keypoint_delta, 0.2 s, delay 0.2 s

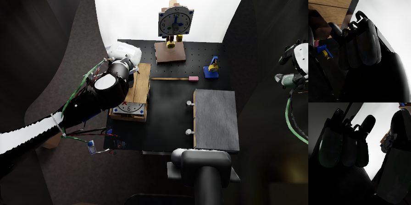R 386 552 323, -50 76 42, -24 34 -91, 28, tips 40 98 69, 43 48 77, 23 76 1, 39 72 -12, 53 71 -25. L -85 629 337, 37 93 -4, 11 0 99, 25, tips 33 -98 75, 36 -51 82, 15 -76 10, 30 -76 -4, 44 -76 -15. Camera 784, 0 93 36, 100 0 0

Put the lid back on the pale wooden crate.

R502500499503498507499503496t500499500i500500500l500500500 L497516474496501477501501526t500500500
